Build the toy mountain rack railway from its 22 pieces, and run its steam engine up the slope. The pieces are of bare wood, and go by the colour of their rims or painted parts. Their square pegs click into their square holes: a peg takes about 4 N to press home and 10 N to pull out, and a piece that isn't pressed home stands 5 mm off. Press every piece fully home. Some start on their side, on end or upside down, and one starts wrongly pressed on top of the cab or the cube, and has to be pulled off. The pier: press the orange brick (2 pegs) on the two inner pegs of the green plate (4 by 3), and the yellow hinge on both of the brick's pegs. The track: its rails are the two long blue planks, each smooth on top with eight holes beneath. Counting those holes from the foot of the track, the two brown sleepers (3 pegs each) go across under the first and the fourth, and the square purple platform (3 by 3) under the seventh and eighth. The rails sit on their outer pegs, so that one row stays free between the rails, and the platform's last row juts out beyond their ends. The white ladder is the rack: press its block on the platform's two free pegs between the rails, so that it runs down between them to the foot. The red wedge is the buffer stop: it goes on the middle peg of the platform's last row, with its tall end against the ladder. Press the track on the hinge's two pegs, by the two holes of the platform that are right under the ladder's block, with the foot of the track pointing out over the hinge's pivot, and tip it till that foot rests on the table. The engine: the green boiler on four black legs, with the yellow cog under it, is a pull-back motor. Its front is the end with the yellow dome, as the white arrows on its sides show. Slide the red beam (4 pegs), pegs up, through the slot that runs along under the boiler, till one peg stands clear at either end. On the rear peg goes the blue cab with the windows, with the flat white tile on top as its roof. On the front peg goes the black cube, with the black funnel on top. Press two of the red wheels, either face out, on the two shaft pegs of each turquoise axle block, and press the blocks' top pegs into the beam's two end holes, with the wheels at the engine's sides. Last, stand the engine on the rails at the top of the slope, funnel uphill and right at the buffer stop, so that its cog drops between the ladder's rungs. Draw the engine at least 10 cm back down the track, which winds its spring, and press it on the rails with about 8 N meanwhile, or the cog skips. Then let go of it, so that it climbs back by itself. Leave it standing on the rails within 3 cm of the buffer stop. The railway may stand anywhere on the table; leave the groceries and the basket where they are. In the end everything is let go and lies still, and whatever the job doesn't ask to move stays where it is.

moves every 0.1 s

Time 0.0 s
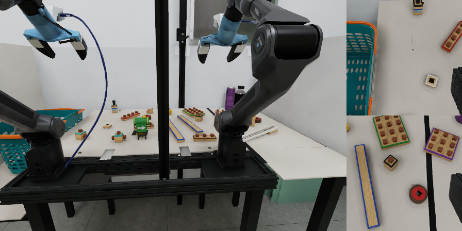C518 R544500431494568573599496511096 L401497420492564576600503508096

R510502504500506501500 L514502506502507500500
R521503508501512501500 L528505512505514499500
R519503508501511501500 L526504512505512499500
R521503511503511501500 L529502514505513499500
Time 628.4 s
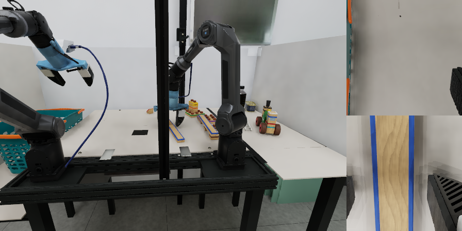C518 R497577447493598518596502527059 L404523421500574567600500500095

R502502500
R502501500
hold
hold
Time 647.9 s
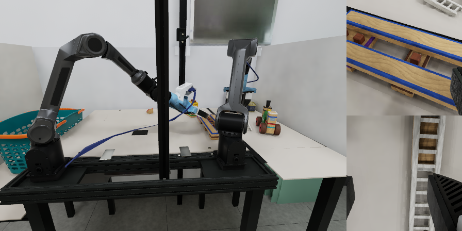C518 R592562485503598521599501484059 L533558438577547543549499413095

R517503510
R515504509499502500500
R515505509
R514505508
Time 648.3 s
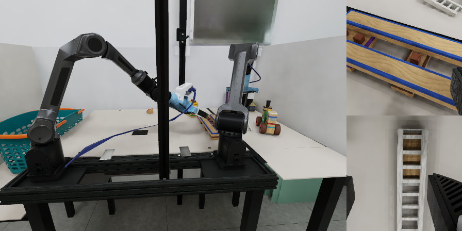C518 R597563488503598521598501482059 L533558438577547543549499413095

R512504506
R510504505500501499500
R509504505
R509504505
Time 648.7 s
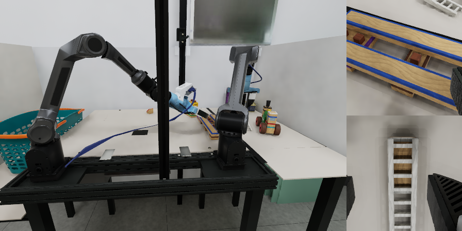C518 R599563490503598520598501481059 L533558438577547543549499413095

R510503506
R508503504499501500500
R506503502
R504503500
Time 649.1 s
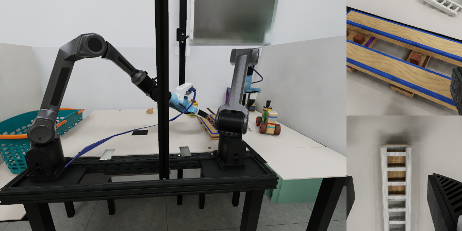C518 R601564491504598520598500480059 L533558438577547543549499413095

R503503500
R503502500
R502502500
R502502499
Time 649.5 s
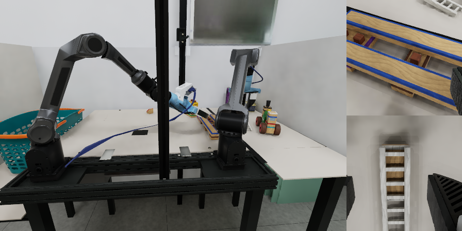C518 R602564491504598520598500480059 L533558438577547543549499413095

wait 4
R501508500
R501514500498500501500
R502518500
R502514500
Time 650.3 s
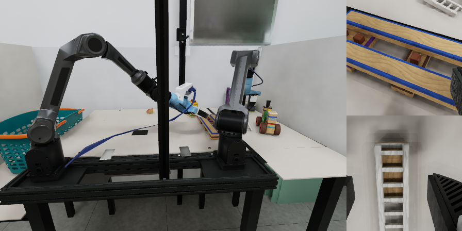C518 R602568491503598518598501480059 L533558438577547543549499413095

R502510501
R501509502500500500500
R500510502
R499511501
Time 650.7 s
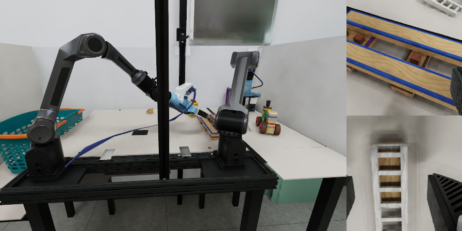C518 R602571491502599517598501479059 L533558438577547543549499413095

R500511501500499500500
R499511501
R499509501
R499506501
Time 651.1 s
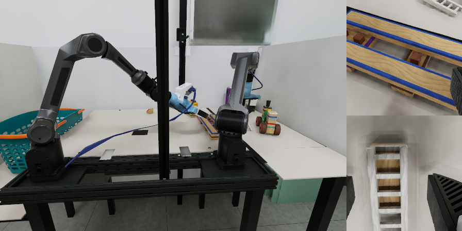C518 R602573491502599516598501479059 L533558438577547543549499413095

R499503501
R499502501
R499502501
R499502501
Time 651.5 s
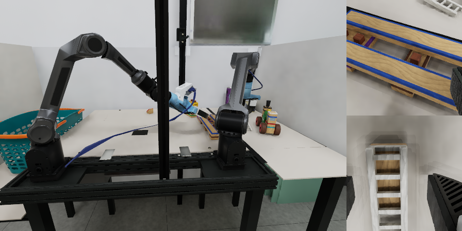C518 R602574491502599517598501479059 L533558438577547543549499413095

hold
hold
hold
hold
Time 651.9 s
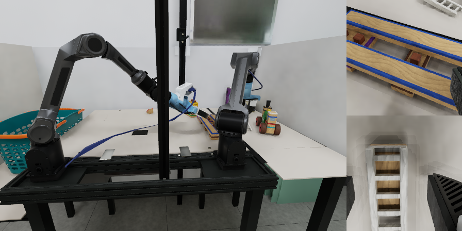C518 R602574491503599517598501480059 L533558438577547543549499413095

R499499501499500501460
R499499501499500501460
R499499500500500500460
R499498500500500500469
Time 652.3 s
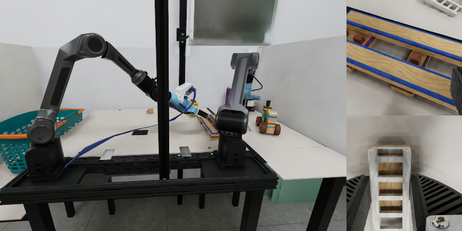C518 R603574491502599516598501480031 L533558438577547543549499413095

R499499500500500500469
R499499500500500500469
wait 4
R493491498 L494505513502497497500
R486483497501499500490 L487511525504495493500
R483478495 L483514531505493491500
